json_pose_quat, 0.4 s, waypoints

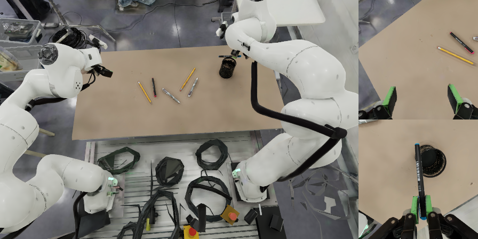R 541 -350 226, 8 -6 -99, 82 -56 10, 10. L 468 304 260, 48 -17 -86, -54 -83 -13, 80. Camera -164 -13 1057, 40 -3 -92, -7 -100 0
{"right": {"position": [0.541, -0.350, 0.226], "rotation": [0.045, 0.883, 0.467, 0.023], "gripper": 0.010}, "left": {"position": [0.468, 0.304, 0.260], "rotation": [0.011, 0.920, -0.289, 0.264], "gripper": 0.080}}

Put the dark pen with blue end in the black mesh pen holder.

{"right": {"position": [0.575, -0.405, 0.227], "rotation": [0.111, 0.789, 0.590, -0.133], "gripper": 0.000}, "left": {"position": [0.469, 0.304, 0.261], "rotation": [0.010, 0.920, -0.290, 0.265]}}
